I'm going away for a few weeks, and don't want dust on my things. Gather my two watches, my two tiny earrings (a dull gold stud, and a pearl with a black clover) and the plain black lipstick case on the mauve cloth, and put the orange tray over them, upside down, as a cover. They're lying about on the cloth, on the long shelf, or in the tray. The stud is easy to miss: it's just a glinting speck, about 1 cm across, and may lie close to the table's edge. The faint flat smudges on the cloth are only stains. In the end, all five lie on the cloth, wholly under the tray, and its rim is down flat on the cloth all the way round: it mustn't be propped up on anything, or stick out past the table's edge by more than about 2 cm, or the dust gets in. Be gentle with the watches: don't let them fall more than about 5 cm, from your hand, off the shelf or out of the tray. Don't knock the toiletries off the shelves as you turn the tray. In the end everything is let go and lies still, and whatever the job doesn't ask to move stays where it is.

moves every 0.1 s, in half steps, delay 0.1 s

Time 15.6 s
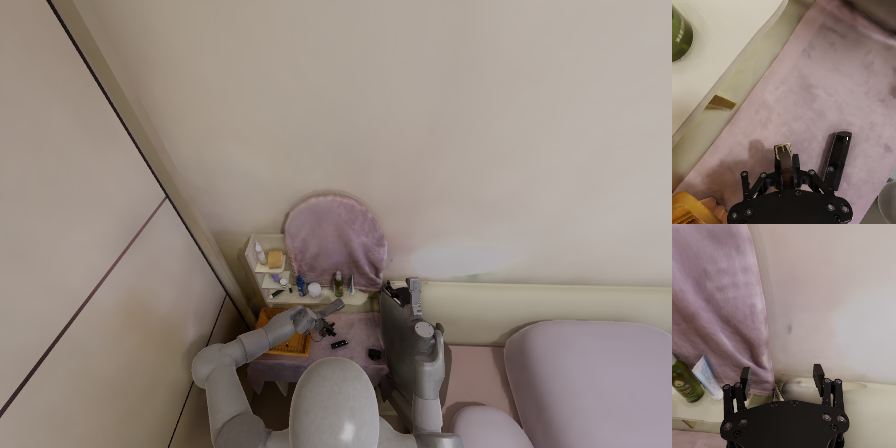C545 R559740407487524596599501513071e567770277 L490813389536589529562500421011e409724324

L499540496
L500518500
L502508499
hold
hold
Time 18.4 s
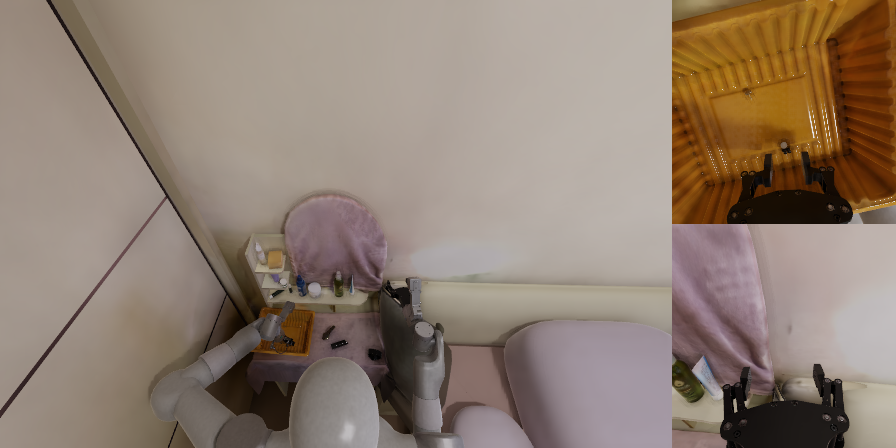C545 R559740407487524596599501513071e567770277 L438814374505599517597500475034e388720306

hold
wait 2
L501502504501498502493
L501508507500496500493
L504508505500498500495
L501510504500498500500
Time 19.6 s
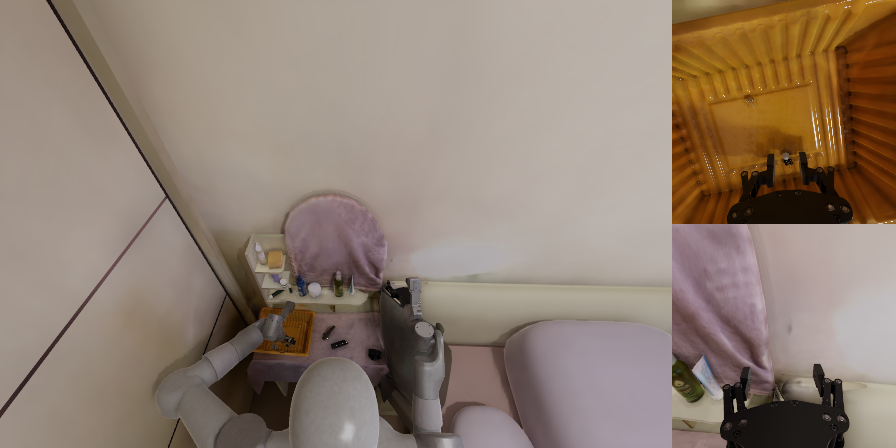C545 R559740407487524596599501513071e567770277 L438818376504598517598500479028e390722308

L501512502
L502512499
L500510497e502494506
L500508500e504494507
L500506503
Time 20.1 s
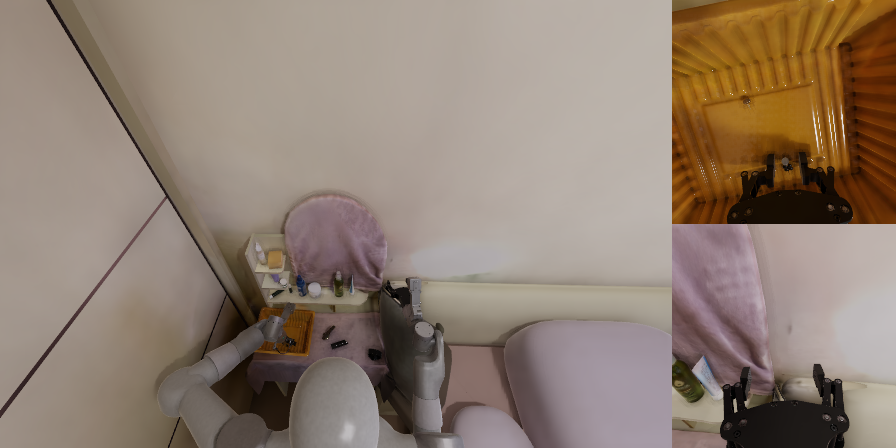C545 R559740407487524596599501513071e567770277 L438821376504598517598500479028e391722309

L501506502
L500506500
L500500500
hold
hold
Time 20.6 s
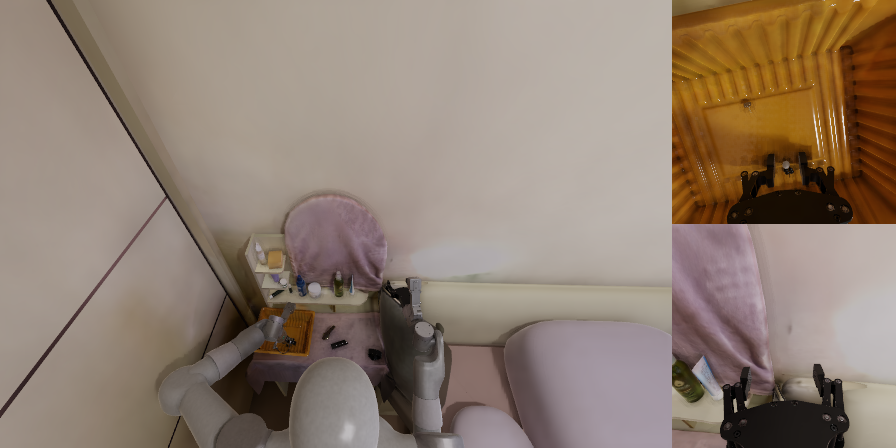C545 R559740407487524596599501513071e567770277 L438821377504598518598500479028e391722309

hold
L500502500500500500473
L500506500500500500473
L502506499500500500483
L500506497500500500492
L500506497500500500492
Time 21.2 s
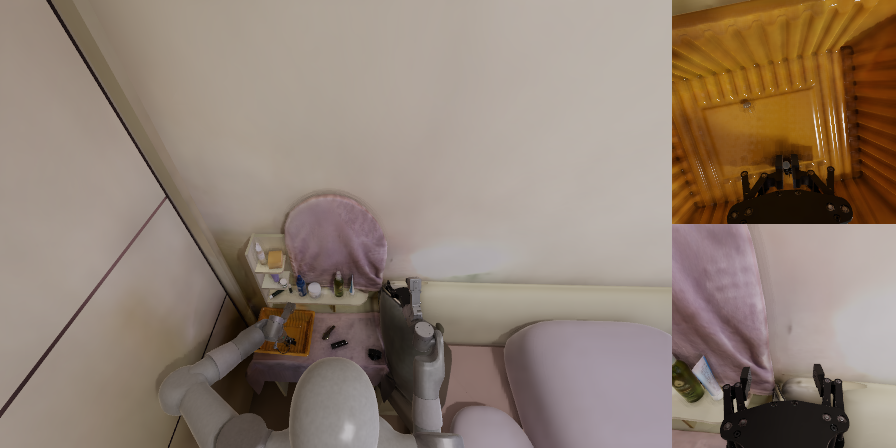C545 R559740407487524596599501513071e567770277 L438821377504598518598500479009e391722309

L500506497500500500492
L500504497
L500504497
L500504497
L500504497
L500504497
L500504497
L500488497
L500470497
L501426502
L504392505
L534384506506500498492
L561392501509502498492
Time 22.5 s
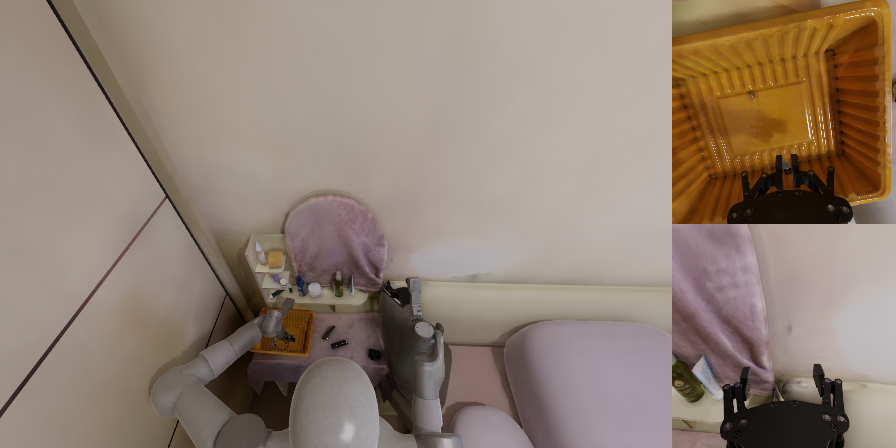C545 R559740407487524596599501513071e567770277 L439807375503599517598500479009e389718309

L600438495510502497492
L621480493512502498492
L635518482509504498492
L631536480507502496492e563554544
L628542479507502496492e570558541
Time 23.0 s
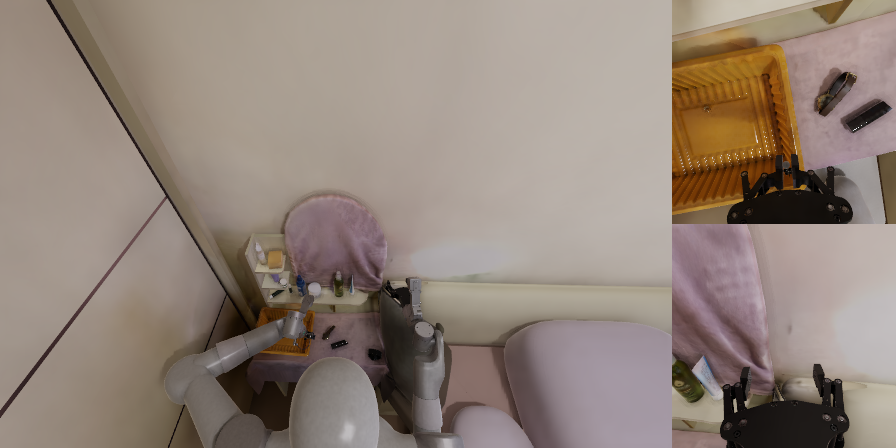C545 R559740407487524596599501513071e567770277 L465798374505597525598501479009e397719316

L628542482507502496492
L627542484509502498492
L625544482509500498492
L627542481507500496492
L626542479507502496492
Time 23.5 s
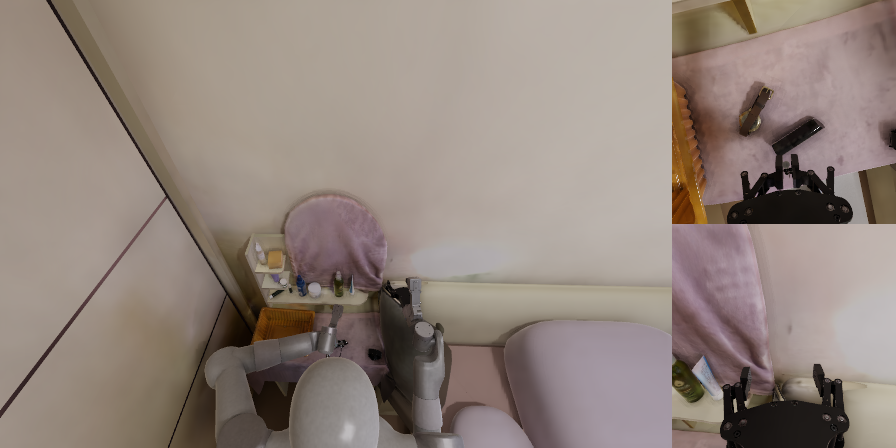C545 R559740407487524596599501513071e567770277 L497809370507594533598500479009e417731325

L591550484506502498492
L558558488e561518504
L522550498e532504504
L507532502
L498516504
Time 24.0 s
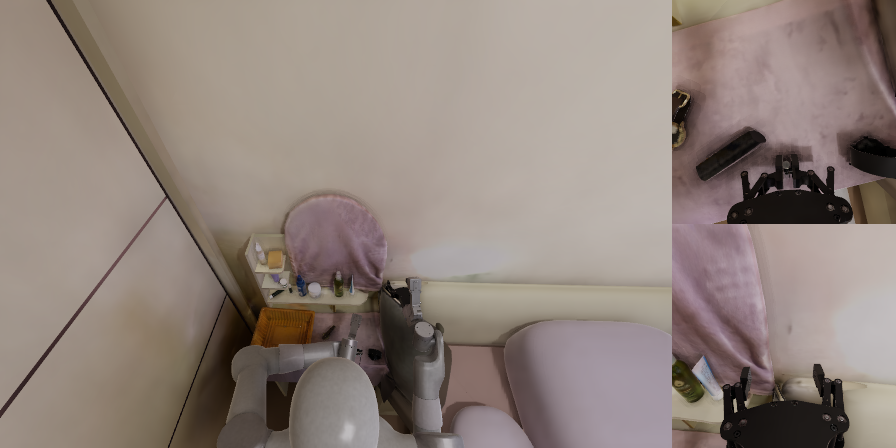C545 R559740407487524596599501513071e567770277 L513821368508593536598500478009e433738327

L500506500
hold
hold
hold
R494516489492492494475 L500500500502500499522
R488532479486486486475 L500498500502500499522
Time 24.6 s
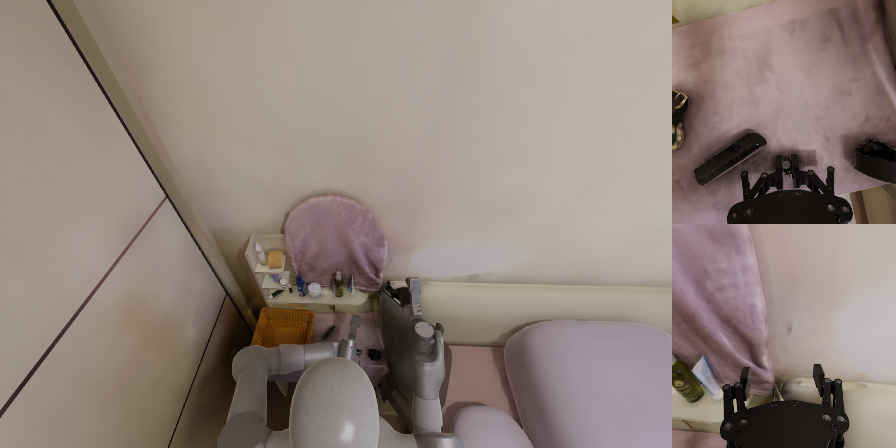C545 R559741406486525596599501514067e568769277 L513822368508593536598500479010e434738327

R482550466478478477482 L500482500500500500518
R477564457473472473500 L499468498498500501506
R478574448466466468500 L481430508503498500500e473458517
R477582444462464464500 L462404513e451442520
R481580446462464461500 L419420528507496499500
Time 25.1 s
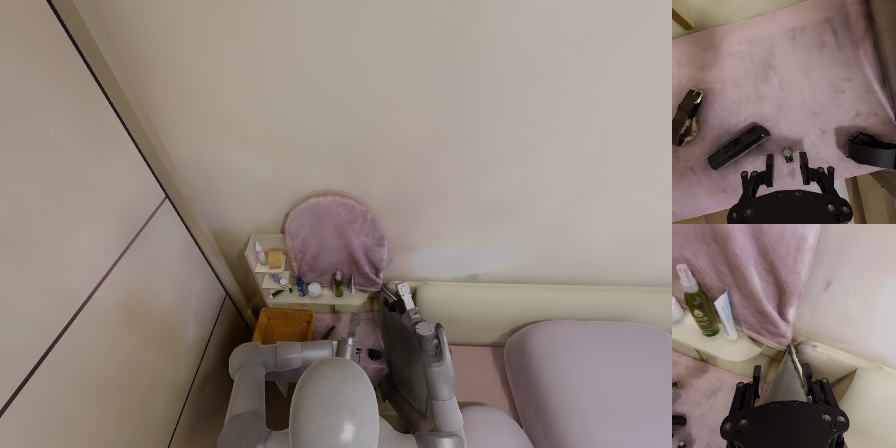C545 R553756396472551582591487539046e587763277 L511813367508593536598500479029e429734328

R478580445464462462500 L389446532507494499500
R481578446465462461500 L371468532507490499500
R482578447465462461500 L373470532507490499500
R489574449464464460500e580350584 L371474529507492499500
R497568456466466458500e543358596 L371472532507492499500
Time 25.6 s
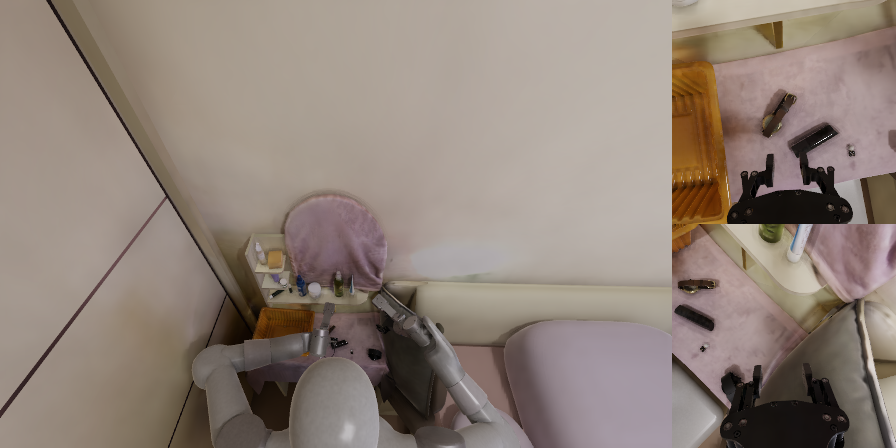C545 R543779379469583547566483573046e609742287 L483802374506591541599500485030e407723322

R495564460468464459500 L368472529507492499500
R487562462468462461500 L369472530507492499500
R480556467471464465500 L369474530506490501500
R477550469474468469500 L369474533508490501500
R480540475480474475500 L378502541508490501500
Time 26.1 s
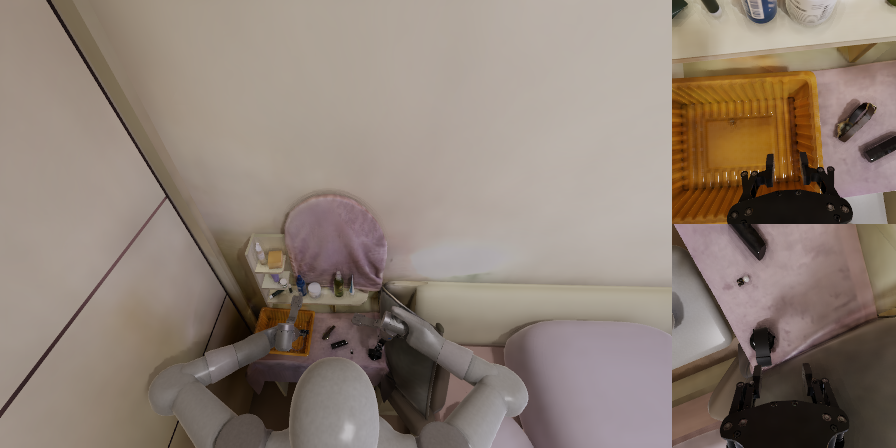C545 R540798366490599510535494594046e608719309 L452796381504588547600500491030e388715308

R483534480482478481500e446466557 L383530547506490501500e477506459
R489516493492488491500 L425572547e505532493
R495502504 L459598544
L494582531
L497554518
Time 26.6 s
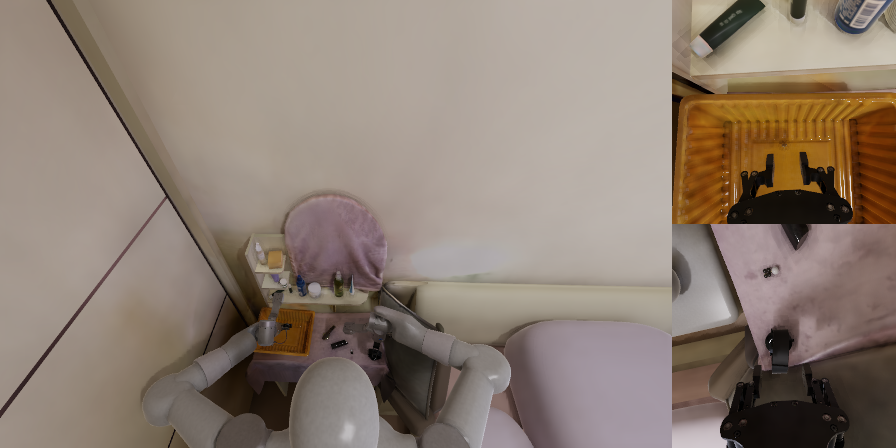C545 R537804362500600500523500597046e600714319 L433809393502587550600500496030e386718303

Re497486505 L499522511
Re497486505 L500508503
R501496504
hold
hold
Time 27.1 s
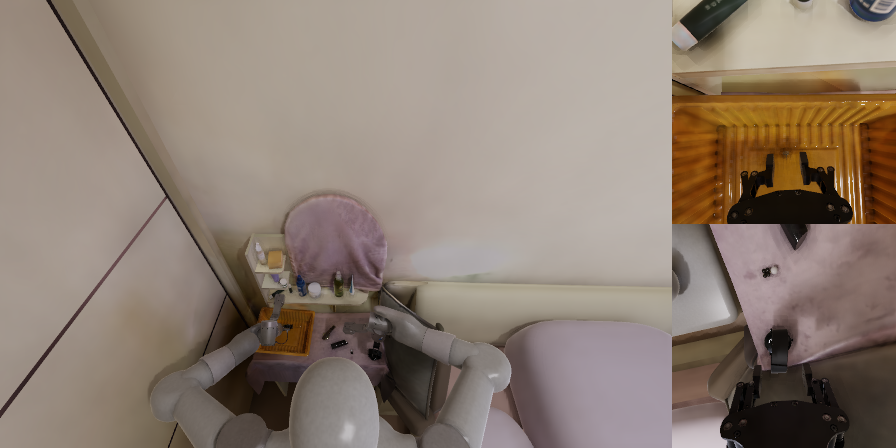C545 R537804362500600501523499597046e599713319 L433814394502587550600500496030e388720306

hold
hold
hold
hold
hold
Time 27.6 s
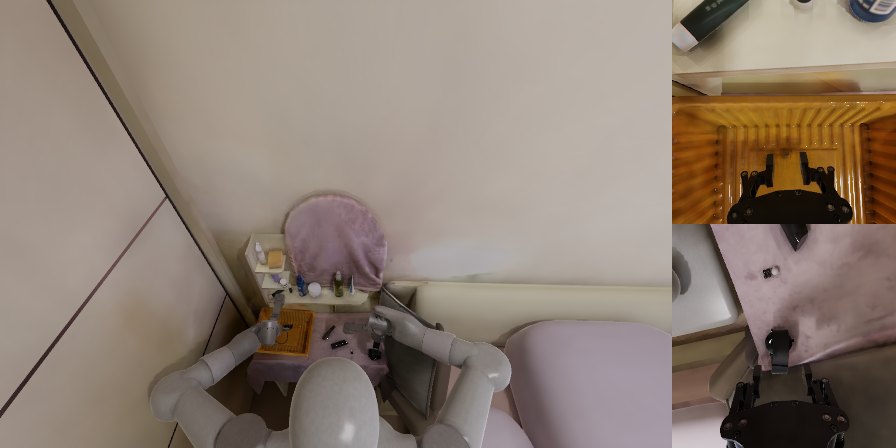C545 R537804362500600500523500597046e599713319 L433814394502587550600500496030e388720306

R499506498 L498500501500500500492
R499512498 L498500501500500500492
R497514497 L500500500500500500494
R497514497 L501504504
R496516498 L501508507
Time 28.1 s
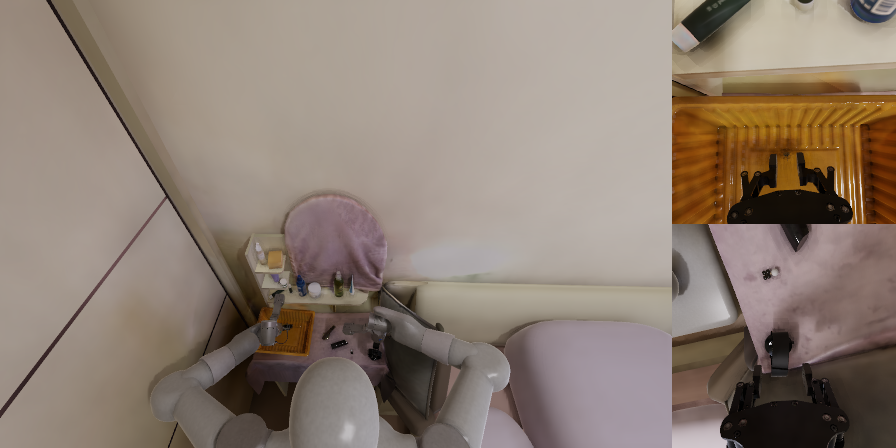C545 R537806362500600501523499597046e599713320 L432814395502587550600500496022e388721306

R497514497500502500500e492496506 L501508507
R497514497e492494506 L499510506
R501512502 L501512507
R500512503 L499512506
R500516500 L500514503
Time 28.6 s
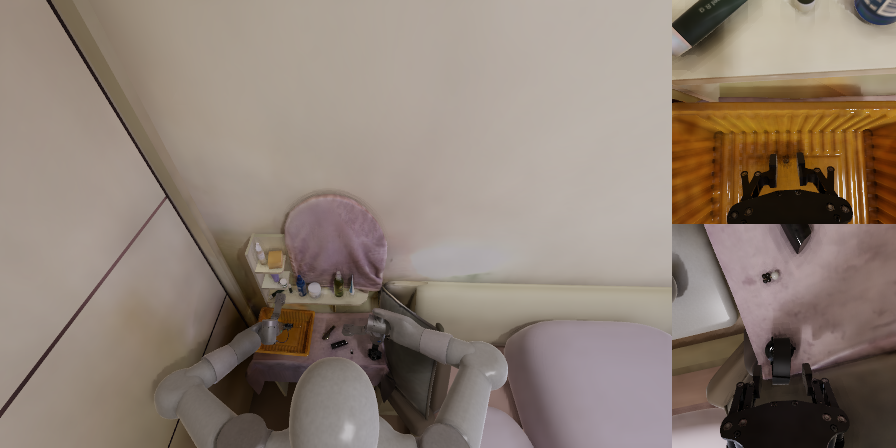C545 R536809362500600501523499597046e598713320 L433816397502587550600500496022e390722307

R500518497 L498516501
R502518496 L500514500
R502518496e492492506 L499510498
R502518499e492490509 L499508498
R503512503 L497508500
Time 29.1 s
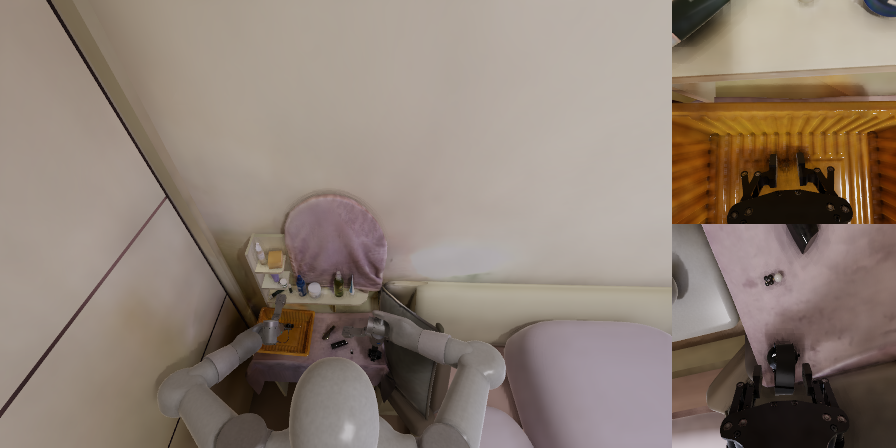C545 R536813362499600500523500597046e597714321 L433819397502587550600500496022e391723308

R501506502 L500508500
R500504497 L500508500
R500504497 L500508500
R500504497e494486508 L499510498
R500500500 L500500500
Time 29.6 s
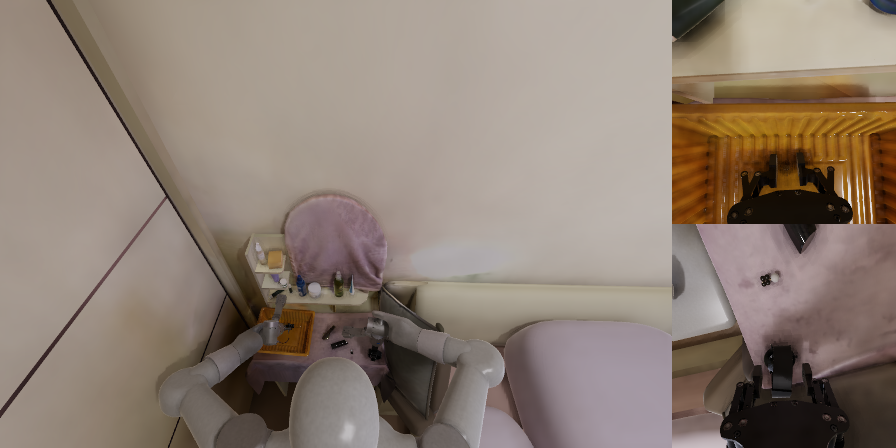C545 R536814362500600500524500597046e596713322 L433820398502586550600500496022e391724308

R500500500500500500500 L500500500
R496504495
R498504494
R497502497498500501460 L499502498500500500478
R497502497498500501460 L499504496500500500478
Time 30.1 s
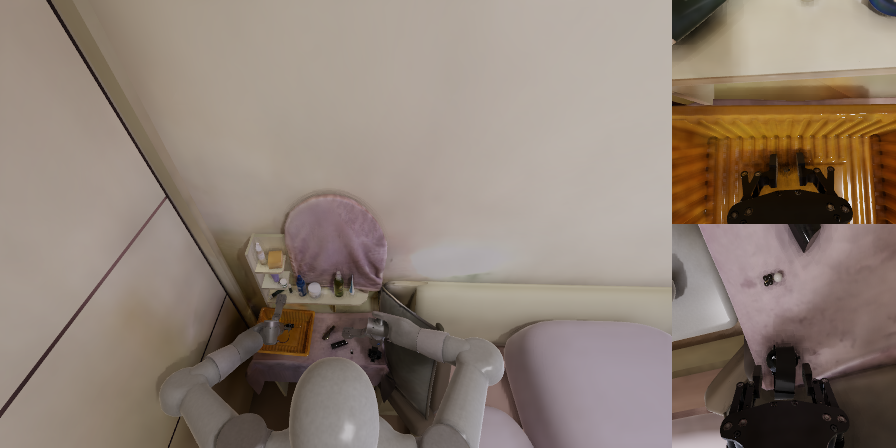C545 R536814361500600500523500597040e595712322 L433820398502586550600500496017e392724309

R499502498500500500465 L499506496500500500488
R500502497500500500480 L497506497500500500495
R500500497500500500480e497486505 L497506497500500500495
R499500498500500500480e497486505 L499504496500500500495
L498504494
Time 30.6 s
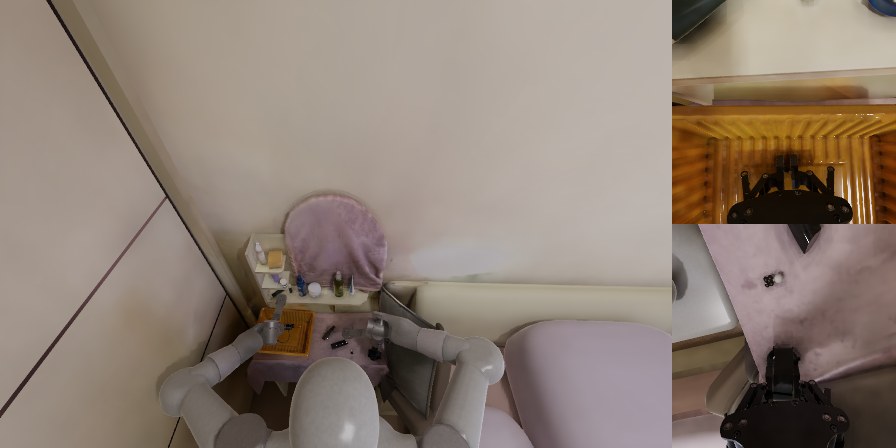C545 R536815361499600500524500597020e595711323 L433820398502586551600500496006e392724308

L498504494
L496506495
L497504497
L497504497
L497504497
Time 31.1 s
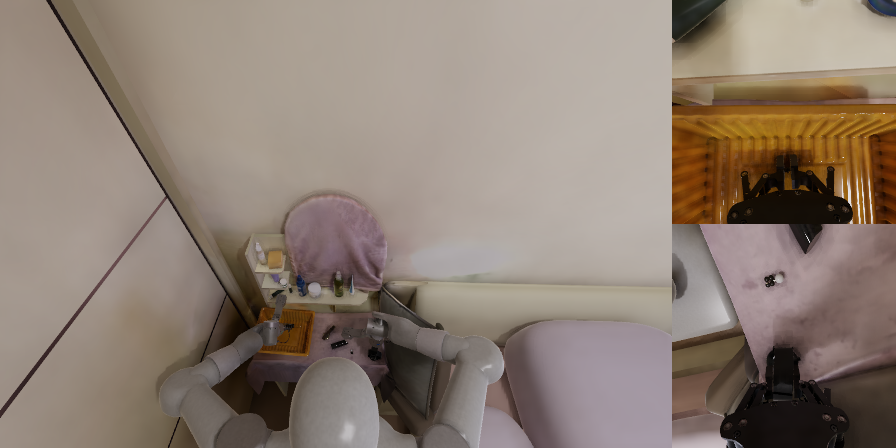C545 R536815361500600500523500597020e595711323 L433820398502586551600500496006e391724308

R500482500 L499488496
R498462501498502501490 L499472496
R468456540503524503490 L526446484504500499495
R434458578506544508490 L555426475510500500495
R406478591506552511490e426522536 L586430460512500498495
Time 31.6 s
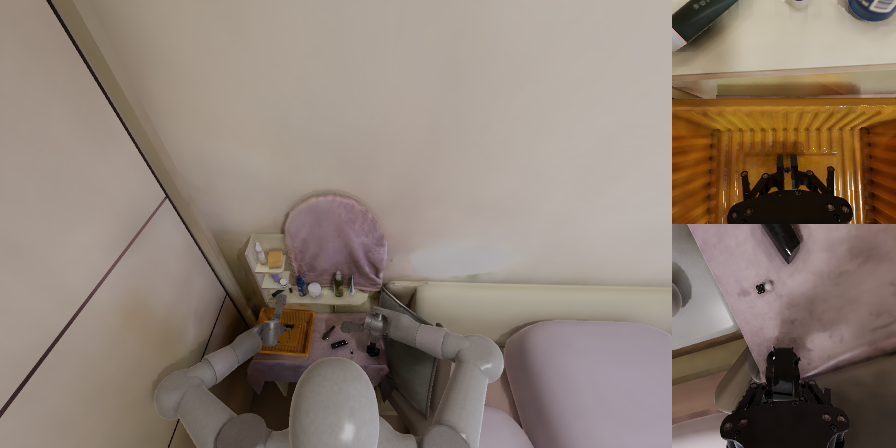C545 R532808366498600501534500594020e593710324 L436814394501586551600501496006e390722307

R402494592505556512490e407510541 L598438452513500497495
R423512582506544508490 L606444446513502497495
R440528565507532505490 L609446444513502497495e515532503
R468542524500516503490 L612448444513502497495e526542510
R486538501e471496509 L611454439512502495495
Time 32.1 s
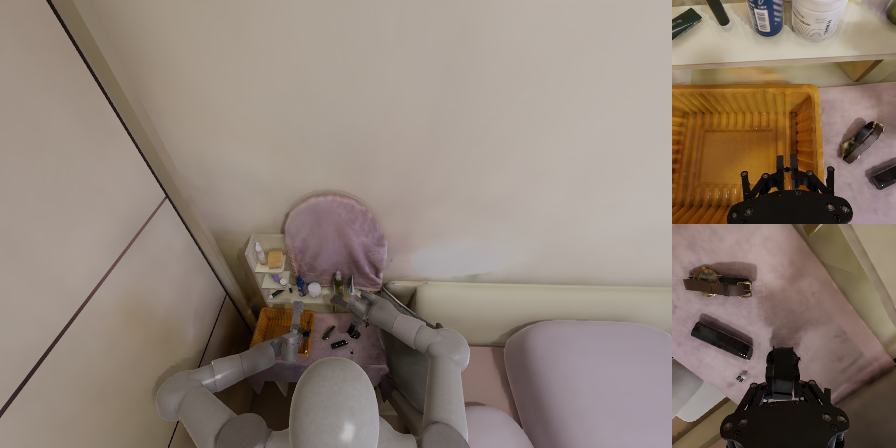C545 R513809384492599507566500575020e576716330 L458800382500580561600502497006e391725307

R502520499e486474509 L608486442512502495495
R508500509 L603518446510502497495
R506496511 L566574461
R502498506 L530608483
R503498503e491472508 L501606494e522550477
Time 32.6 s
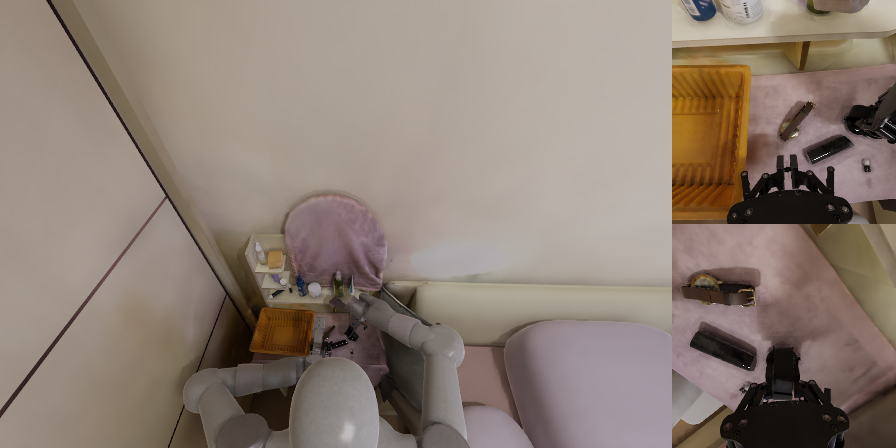C545 R512813384491599506567501575020e572715332 L480805371503574567600499496006e402737311

R504498505e489466509 L500584497e519544476
R505496506 L500556500
L500534503
L503512503
Re493480504
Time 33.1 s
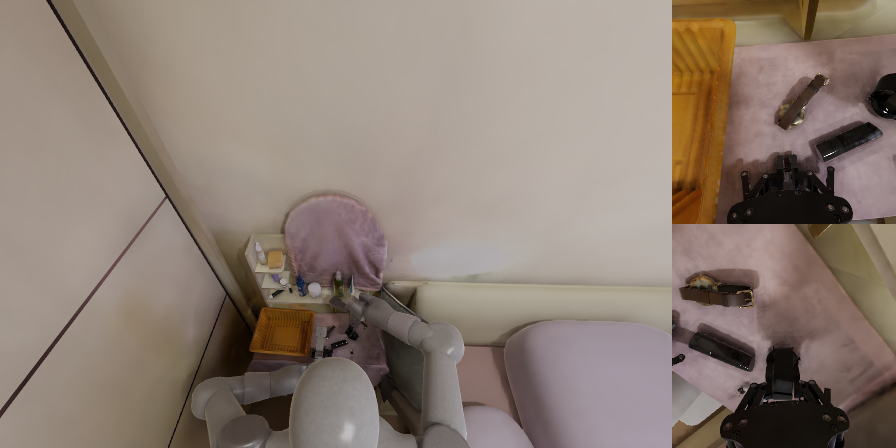C545 R512813384492599507566501575020e571711333 L480821370502575566600500496006e406745308

Re493480504
R503496503
hold
hold
hold
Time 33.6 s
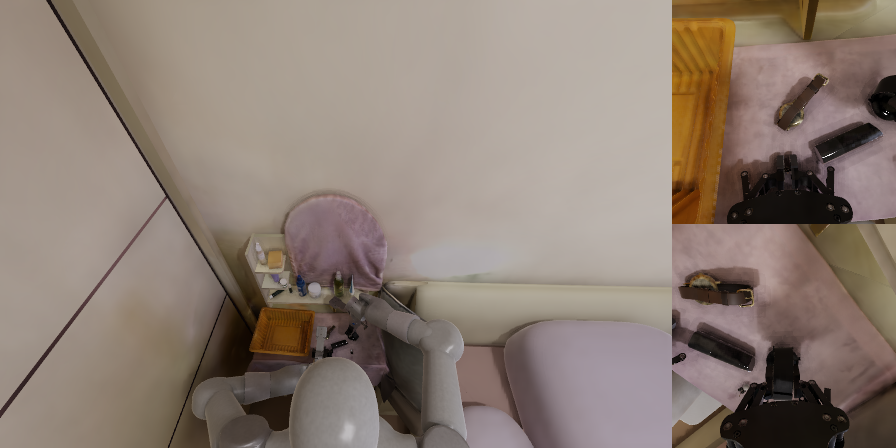C545 R513813384492599507567501575020e570710333 L480821370503575567600500496006e407745308

hold
hold
hold
hold
R498500501500500500525 L498500501503500500525
R498500501500500500525 L498500501503500500525
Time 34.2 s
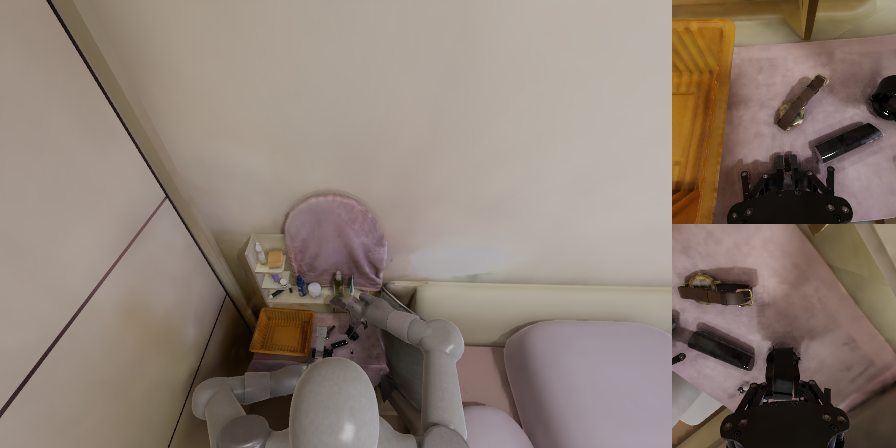C545 R513813384492599507567501574021e571708333 L480821370502574567600500497008e406745307

R501480502500500500521 L501484494503504500520
R504462499500500500505e507460502 L501472486503508500506
R540436495508502506500e564436489 L498438473512520505500
R580420493515500511500 L497412461521532513500
R616416487516502516500 L489426446522542523500
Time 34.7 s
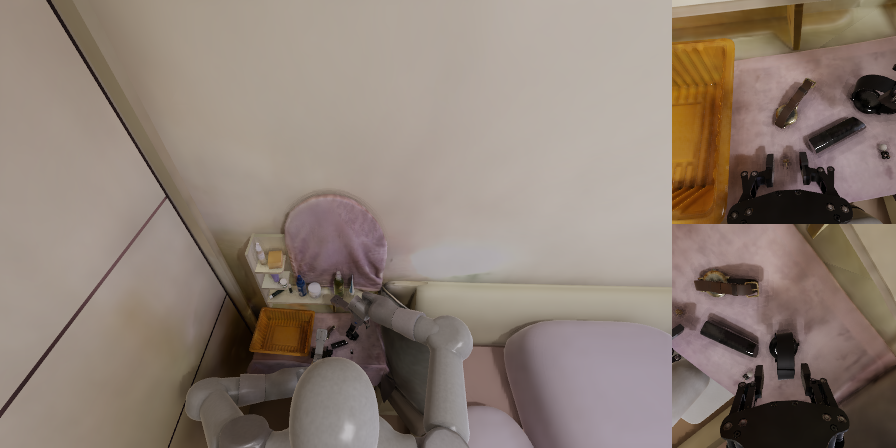C545 R516805382488599509566501575043e578702331 L480813367507570571599504486029e402742306

R624422483517504517500 L483448442523548531500e445466462
R624428480517504517500 L470466445523546538500e450472456
R618430480515504518500 L461476444522540542500
R589446486511504514500 L449486457524528551500
R563464492509504508500 L436490470527518555500
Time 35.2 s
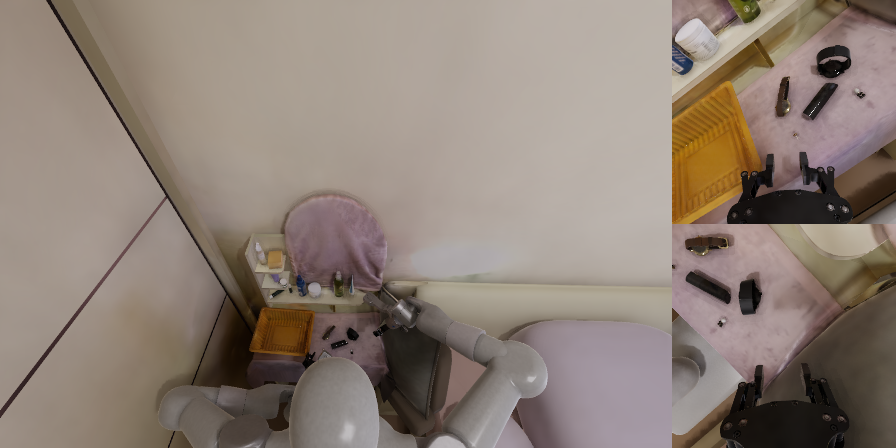C545 R543787377474594522567501575043e609691311 L474802354516557580580540455029e391735298

R527482495 L432500481527506555500e496524464
R512494498 L426508489529498554500e499550430
L421518493529490554500
L417522494527486555500
L417524491527486555500
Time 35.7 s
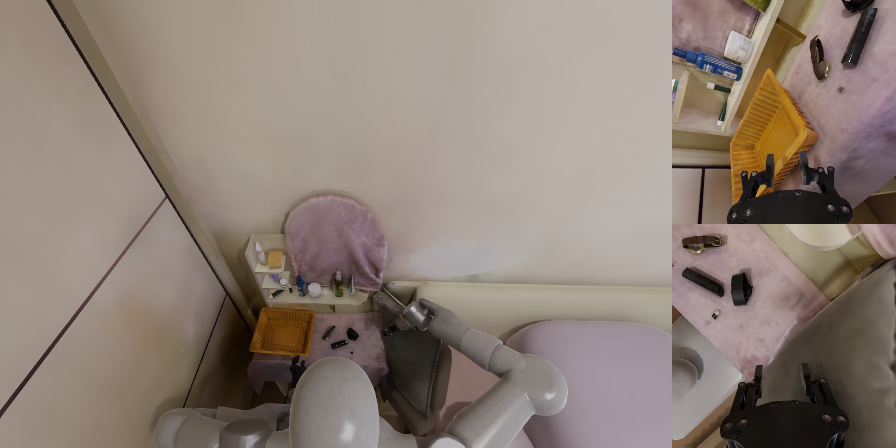C545 R549784376472593525567500574043e615690304 L456801352493535593546584472029e390742285

L416524492527486555500
L412524495526486554500
L413520499528488552500
L430514506518492534500
L449512511506494513500
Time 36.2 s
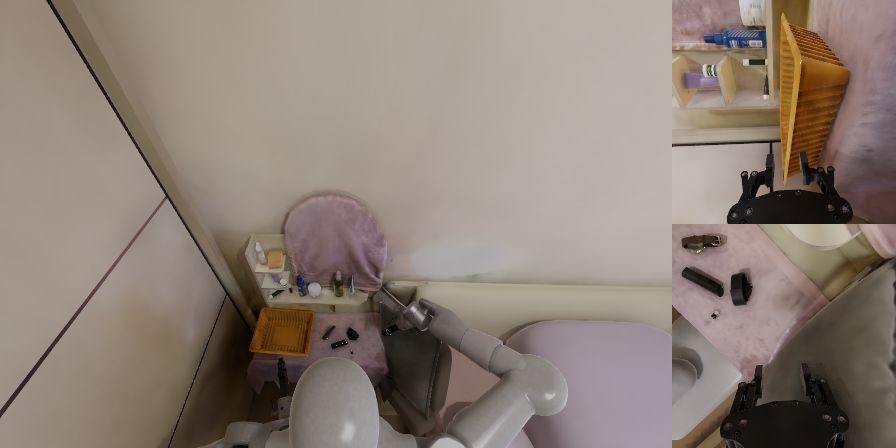C545 R549784377472593525567500574043e615690304 L435806351474503597504600498029e397753264

L476498512e503500482
L491496508e505502481
hold
hold
L500496503
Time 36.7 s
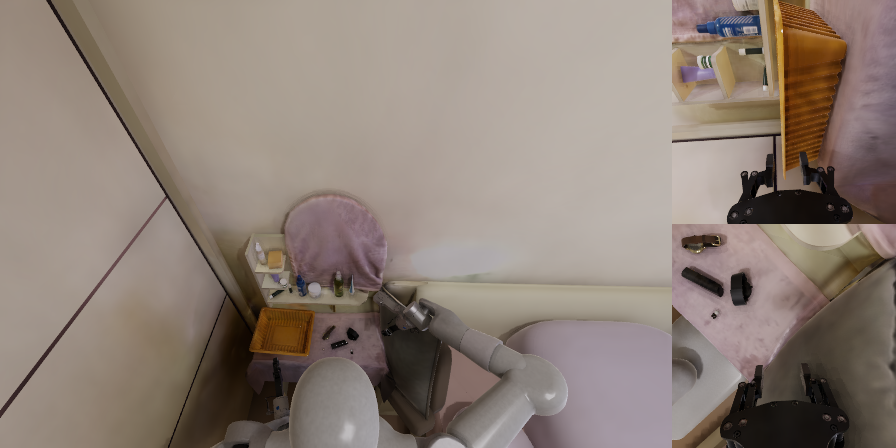C545 R549784377472593525567500574043e615690304 L431807353473500596500600500029e398754261

L500496503
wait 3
L497496513
L496494524
L492492535
L488494539e511508494
L489496530e513510484
L489502515
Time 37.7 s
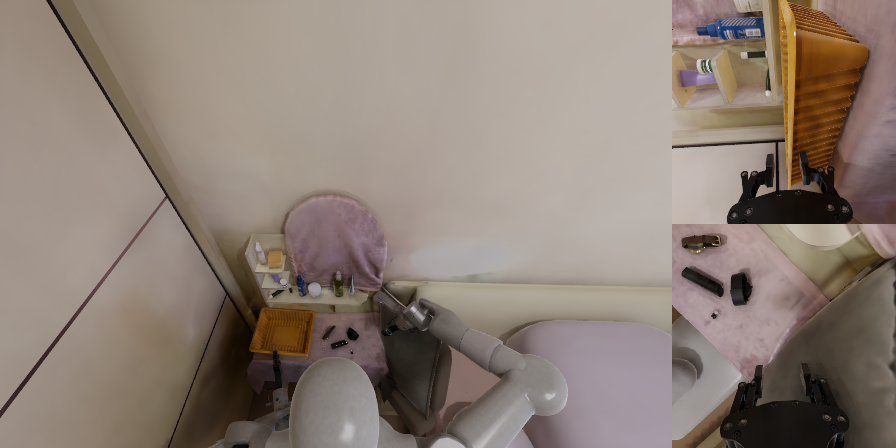C545 R549784377472593525567500574043e615690304 L430805360474500596500600500029e398754262

L495502507
hold
hold
hold
L501500504501500502470
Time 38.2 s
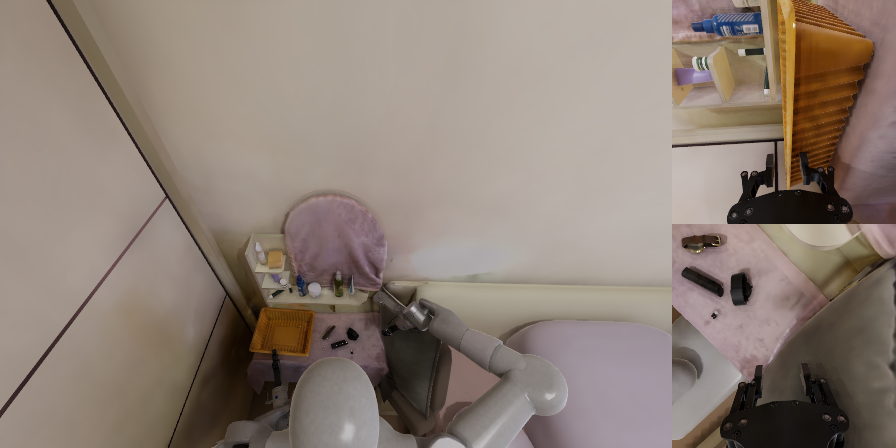C545 R549784377472593525567500574043e615690304 L429806361473500596501600500029e399755261

L501500504501500502470
L502500506500500500481
L502500509e511508488
L502502506e510508487
L497502497
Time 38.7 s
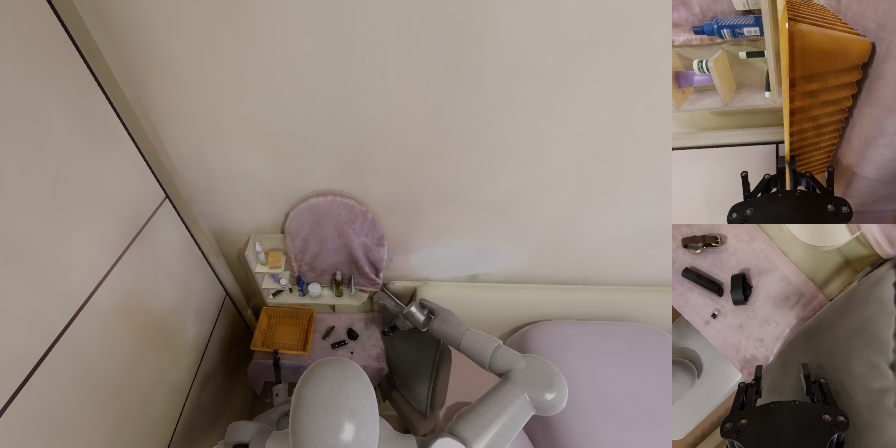C545 R549784377472593525567500574043e615690304 L429805363473499596500600501003e400755261

hold
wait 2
L500484497
L500468497
L503440495500500490498
L509424492499500477498
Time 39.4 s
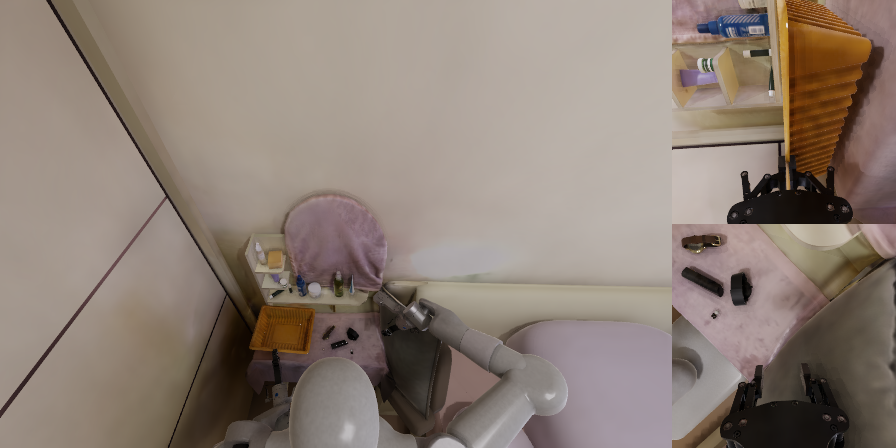C545 R549784377472593525567500574043e615690304 L429801362473501596502600500003e398754259

L526436491497500453498e485478463
L538460492493498435498e500490456
L550468492494496427498
L560466494496498426498
L569462495496498426498
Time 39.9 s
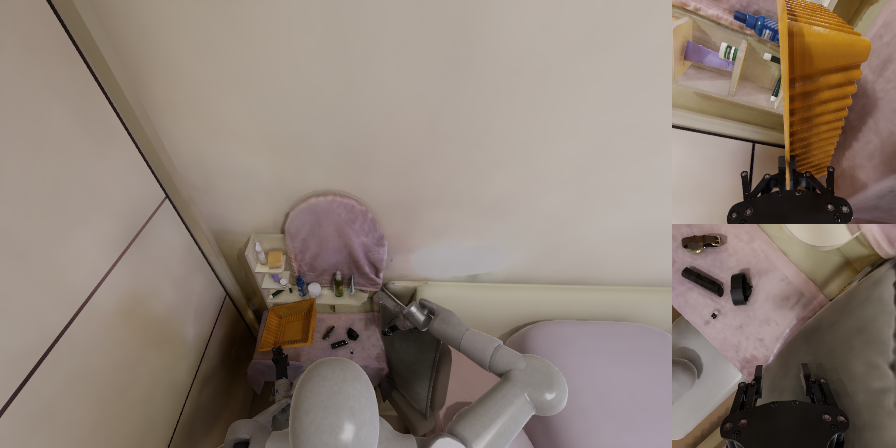C545 R549784377472593525567500574043e615690304 L438790361476518595549587496003e396750252

L571460495496498426498
L577456496497498424498
L577456496497498424498
L577460496496498426498
L577464496496498426498
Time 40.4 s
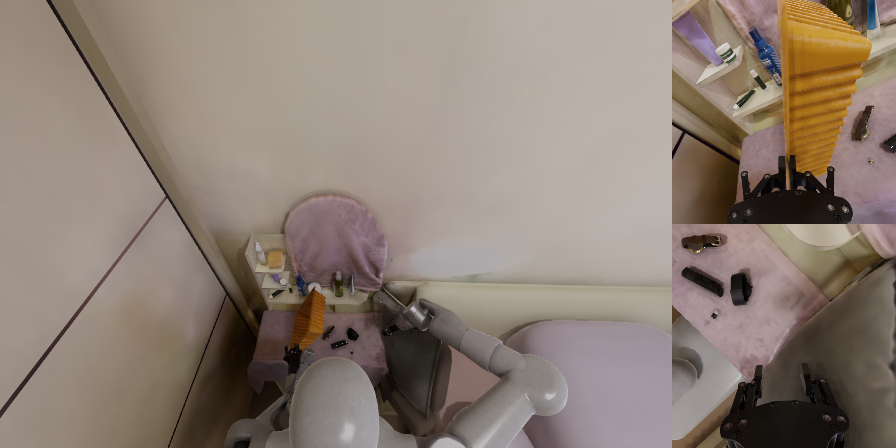C545 R549784377472593525567500574043e615690304 L457781359494534594593536493003e403753245

L577476496497498424498e553520461
L576488494497498427498e556518458
L570506491494496427498
L570518491496498426498
L568532491494498427498
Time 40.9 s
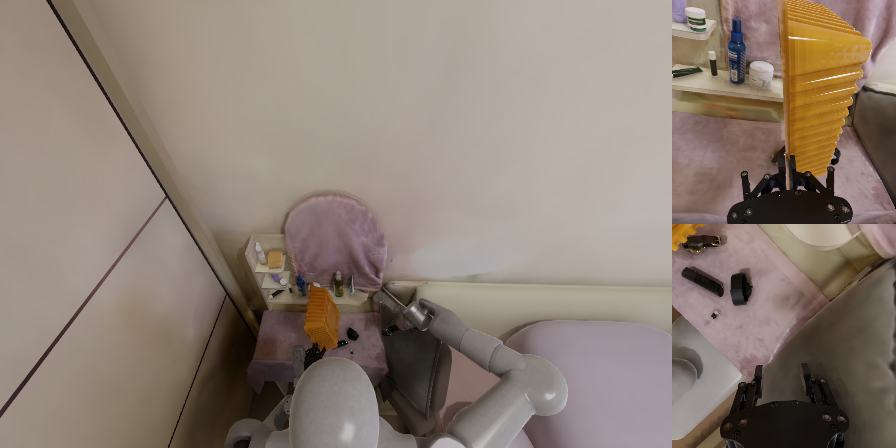C545 R549784377472593525567500574043e615690304 L478777358517534593595469494003e415758237

L566542489494498427498
L561548489495498429498
L555556488494498430498
L548568489494498427498
L542574488494498427498e556516498
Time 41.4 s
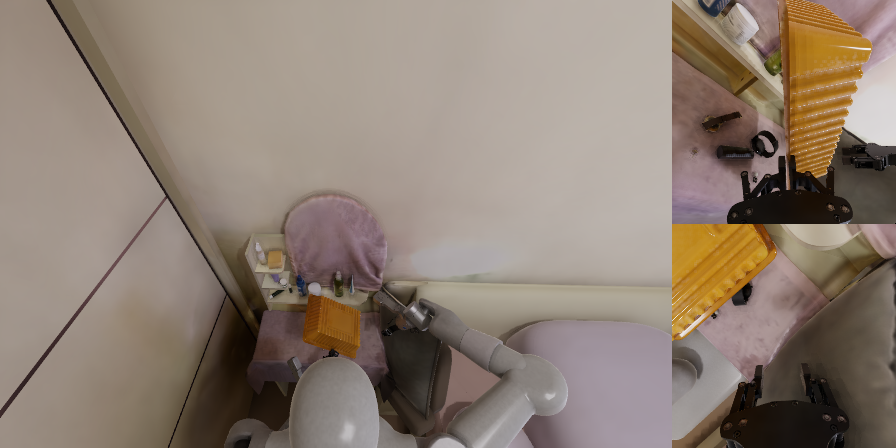C545 R549784377472593525567500574043e615690304 L494787355535519592554416496003e425760232

L531582490495498434498e556520508
L523582494496498436498
L513564497496498454498
L507544499497498471498
L504520502500500487498
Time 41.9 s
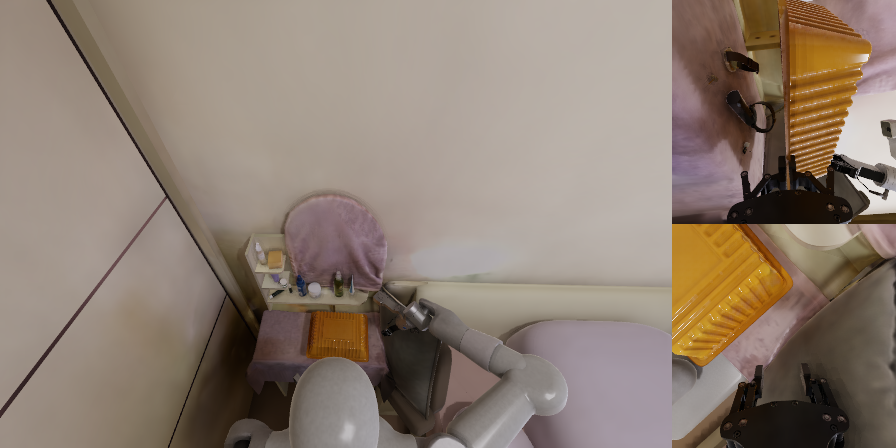C545 R549784377472593525567500574043e615690304 L500804353539501592503400500003e436764235

L503508503
hold
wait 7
L497518500
L493536498
L492558499
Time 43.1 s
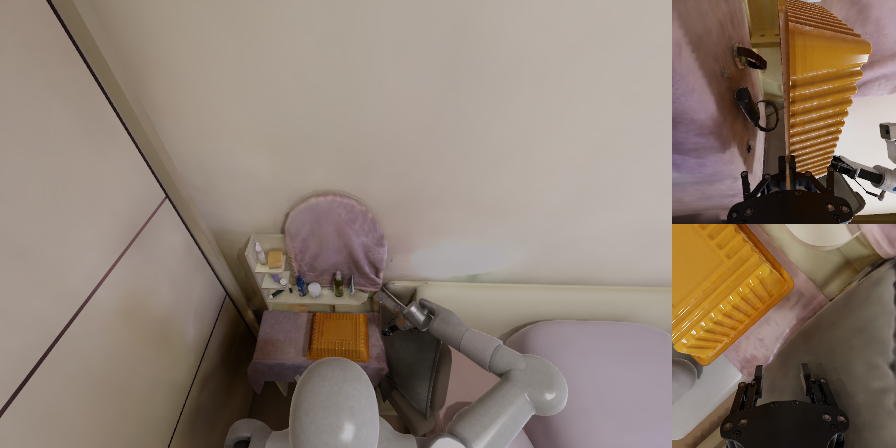C545 R549784377472593525567500574043e615690304 L500808353540500592500400499003e438765237

L493566501
L496554501
L498538501e496510529
L500526500e492508525
L500522497
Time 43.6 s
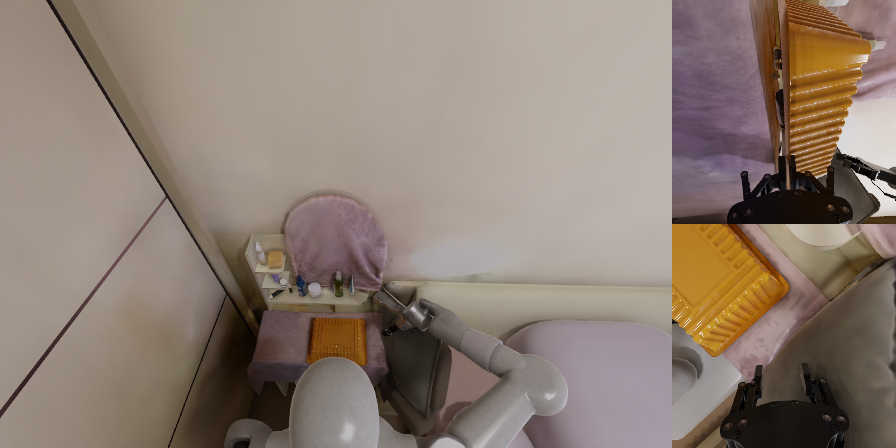C545 R549784377472593525567500574043e615690304 L499820353539500592500400500003e440768243

L499514498
L499508498
L500506497
L500504497
L500504497
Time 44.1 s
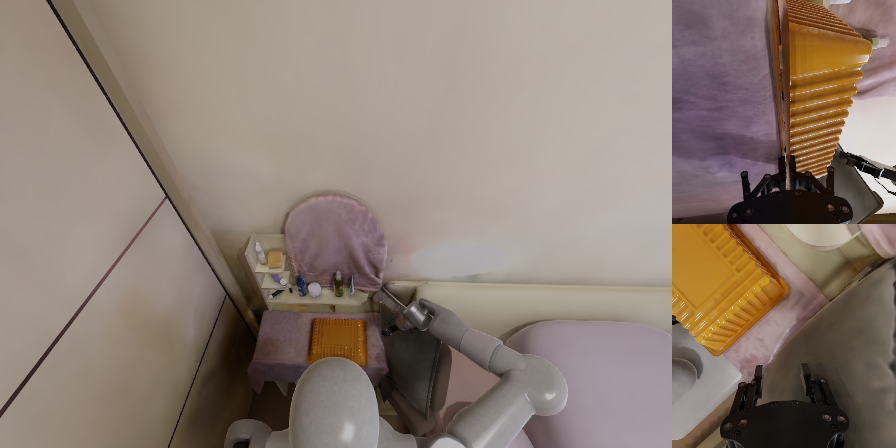C545 R549784377472593525567500574043e615690304 L499822353540500592500400500003e439769245

L500504497
L500504497
L499504498
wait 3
L500502500500500500514
L500502497500500500511
L500498490502500499509
L500496482
L499478483
L495458488e465488477
